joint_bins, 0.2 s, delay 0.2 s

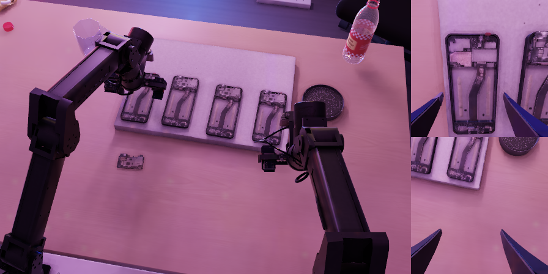R joints 11 80 65 -48 1 0, 328 -242 129, 39 8 -92, 18 -98 -1, 86. L joints -13 139 127 -62 -4 -13, 519 179 42, 25 0 -97, 0 -100 0, 87. Camera -227 -137 1066, 53 9 -84, 17 -99 0

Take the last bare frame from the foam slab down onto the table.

128 128 128 128 128 128 254 128 127 125 131 127 127 181
